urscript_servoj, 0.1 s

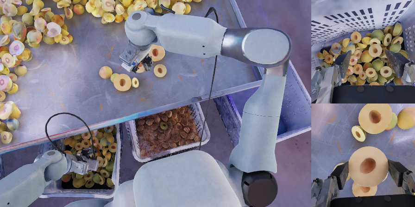R joints -125 -72 90 83 33 -14 -68, 519 -18 488, 8 7 -99, 76 64 10, 68. L joints 94 15 -11 -125 -1 3 27, 225 279 256, 6 -30 -95, -89 42 -19, 65. Camera 84 31 1438, 26 -7 -96, -26 -96 0
servoj([-2.1847, -1.2590, 1.5749, 1.4540, 0.5685, -0.2383, -1.1939]) # right
rq_move(85) # right
servoj([1.6408, 0.2688, -0.1947, -2.1891, -0.0175, 0.0467, 0.4778]) # left
rq_move(91) # left

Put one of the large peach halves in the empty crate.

servoj([-2.1538, -1.2309, 1.5534, 1.4916, 0.5619, -0.2553, -1.2308]) # right
rq_move(90) # right
servoj([1.5958, 0.3175, -0.1821, -2.2279, -0.0626, 0.0573, 0.4855]) # left
rq_move(89) # left
